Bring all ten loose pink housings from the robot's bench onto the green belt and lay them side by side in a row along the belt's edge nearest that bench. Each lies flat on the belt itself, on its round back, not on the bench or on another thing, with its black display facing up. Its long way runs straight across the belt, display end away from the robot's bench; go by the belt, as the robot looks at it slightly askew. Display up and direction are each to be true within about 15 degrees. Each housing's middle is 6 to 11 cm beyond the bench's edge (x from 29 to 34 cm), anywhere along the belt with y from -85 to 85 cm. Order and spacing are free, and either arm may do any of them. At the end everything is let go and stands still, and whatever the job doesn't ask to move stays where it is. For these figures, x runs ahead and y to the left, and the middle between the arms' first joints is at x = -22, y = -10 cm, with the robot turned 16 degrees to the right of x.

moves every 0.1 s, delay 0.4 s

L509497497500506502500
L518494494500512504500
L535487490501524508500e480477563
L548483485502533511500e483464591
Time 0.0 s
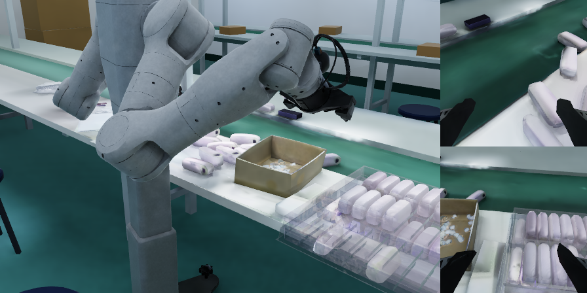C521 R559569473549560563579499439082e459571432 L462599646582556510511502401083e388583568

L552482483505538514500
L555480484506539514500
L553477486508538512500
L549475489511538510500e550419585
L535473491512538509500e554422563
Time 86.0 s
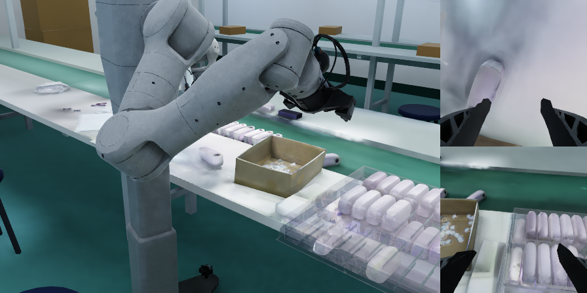C521 R559569473549560563579499439082e459571432 L490617581510597477559513580053e439499635

L497502495e503506501
hold
hold
hold
hold
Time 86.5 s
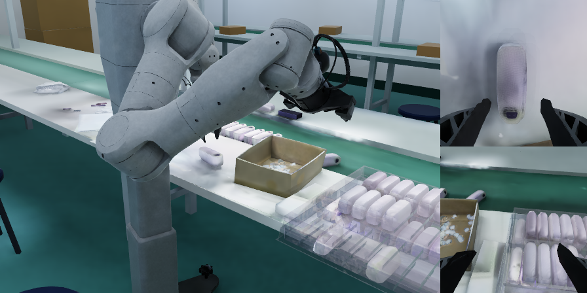C521 R559569473549560563579499439082e459571432 L490620570510599486579500562053e459499629

L501511499
L501521497
L500528497
L500529496
L499522497
L499515498
L500507499500499499471
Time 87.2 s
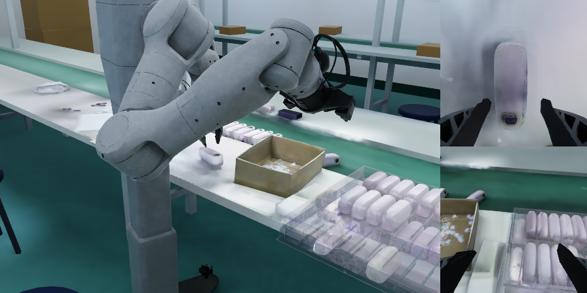C521 R559569473549560563579499439082e459571432 L491625570511598486579500562053e461503629

L500502500500499499472
L499500500500500500484
L500501500500500500491
L500501500500500500491
L500500500500500500491
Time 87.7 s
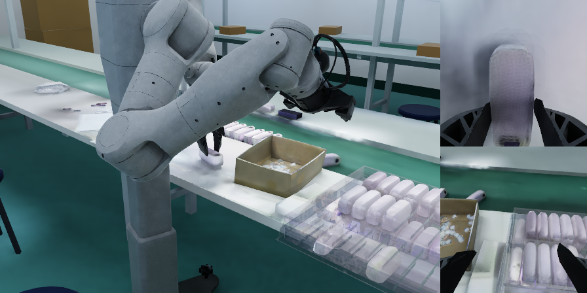C521 R559569473549560563579499439082e459571432 L491633569511598486578500562037e466509628

L500491500
L500481500
L502476501
L503475501
L503485501
L504494501e494500503
L501498501e496503503
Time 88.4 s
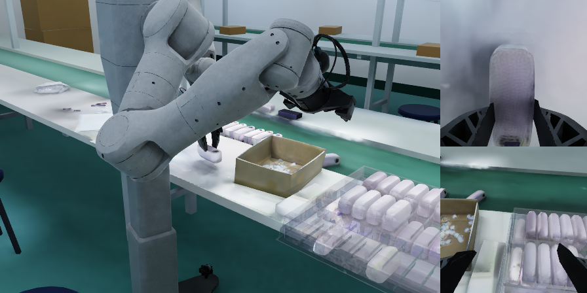C521 R559569473549560563579499439082e459571432 L490629568510598486578501562034e464507628

L501499499
hold
hold
hold
hold
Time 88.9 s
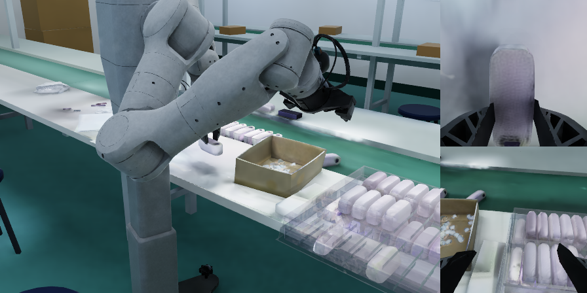C521 R559569473549560563579499439082e459571432 L491624569511598486578500562034e460503630

L499498508500495500490
L498496516500489500490
L496495537500480500490
L494494555500473500490
L494496565500471499490
L494497568500473499490
L494498570500474499490e430513507
L495498570500474499490e436517502
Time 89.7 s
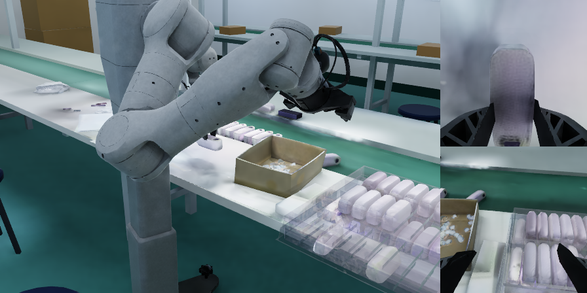C521 R559569473549560563579499439082e459571432 L489622579513599489564500577034e449503633

L495498568500473498490
L495497569501473498490
L495497568500474498490
L495498568500474498490e483504496
L495498568500474499490e496495498
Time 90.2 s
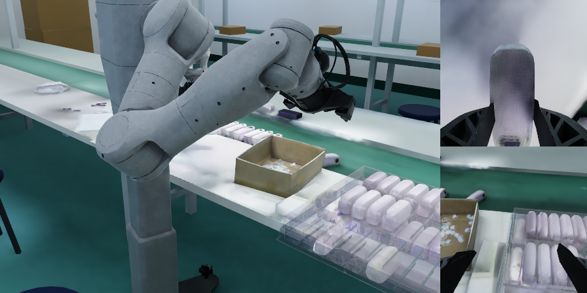C521 R559569473549560563579499439082e459571432 L484622614516599496522500598034e418507638

L493497571501475500490
L492498570501475499490
L490500568501475500490
L490509566500474500490e529493506
L490517565501474501490e539498508
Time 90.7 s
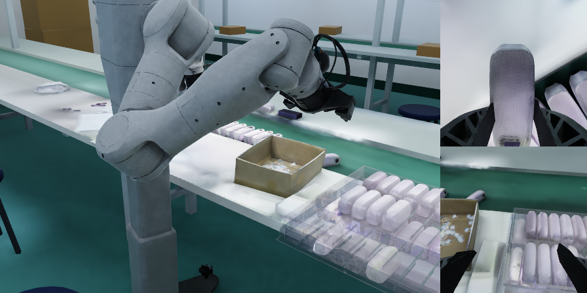C521 R559569473549560563579499439082e459571432 L480622648517599504475501597034e406511636

L489533543501481503490
L493546520500487502490
L492539504499494502490
L493524500
L498509500
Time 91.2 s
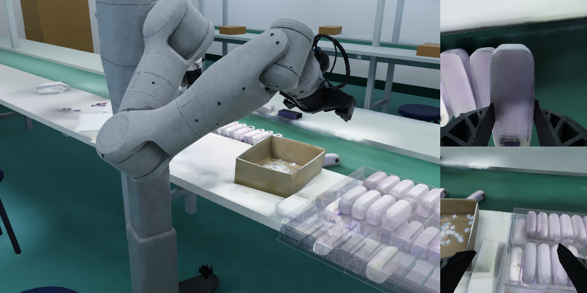C521 R559569473549560563579499439082e459571432 L477625682515598512434501575034e416511638

L500502500
L501500500500500500514
L501500500500500500512
L501500501500500500508
hold
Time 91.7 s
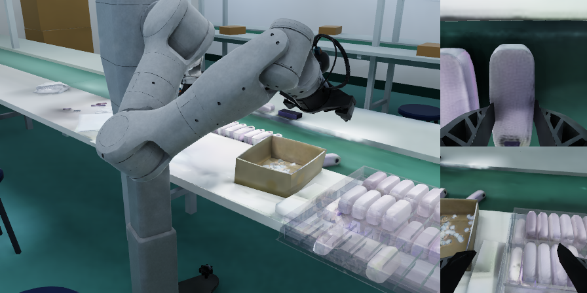C521 R559569473549560563579499439082e459571432 L474638685512598512428500569034e425516640

hold
hold
hold
hold
hold
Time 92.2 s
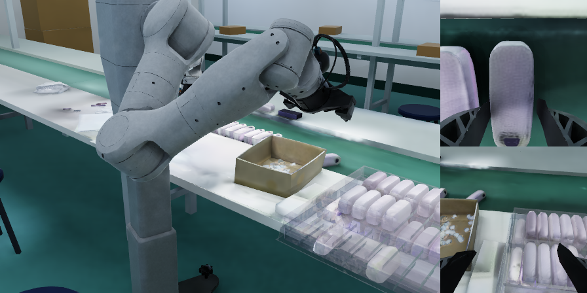C521 R559569473549560563579499439082e459571432 L475638685512598512428500569045e424515640

hold
L499491498
L499482497
L507465493
L515452487
L532448479501500497537
L541451474502500497537e490488496
L544454471501501497523e500488497
L544456469500501497505
L542457469
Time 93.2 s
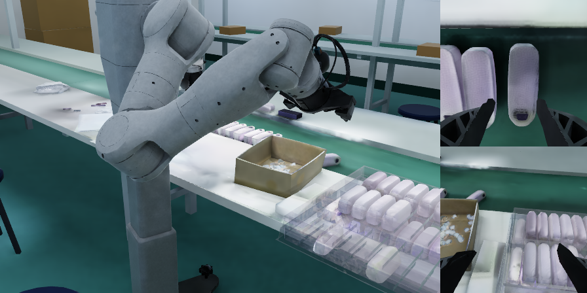C521 R559569473549560563579499439082e459571432 L477624680510599512428499569052e419510639

L544457469502501498500
L541459471503501498500
L538461472e521484494
L529471480e516491496
L520482487
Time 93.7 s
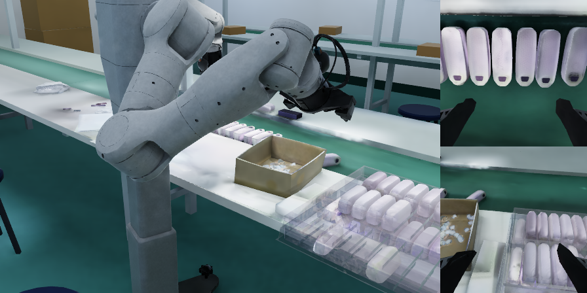C521 R559569473549560563579499439082e459571432 L498601664513598513427501568082e422501637

L507493495
L502498500
L500500501
hold
hold
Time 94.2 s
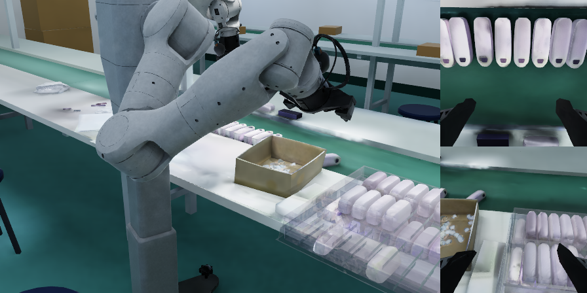C521 R559569473549560563579499439082e459571432 L512587654514598514428500569082e430494634

hold
hold
hold
hold
hold
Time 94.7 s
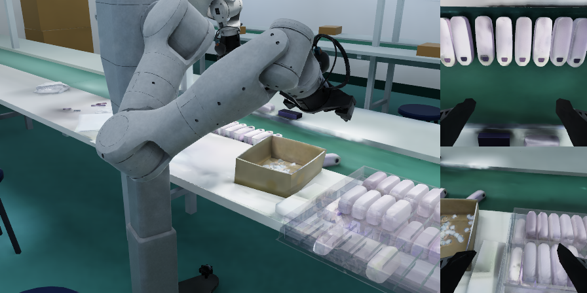C521 R559569473549560563579499439082e459571432 L513587653514598515428500569082e430494634

hold
hold
hold
hold
hold
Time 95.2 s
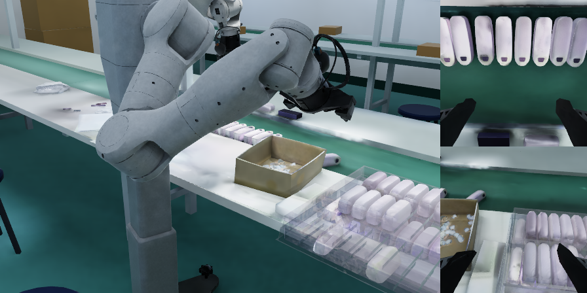C521 R559569473549560563579499439082e459571432 L513587654514598515428500569082e430494634

done
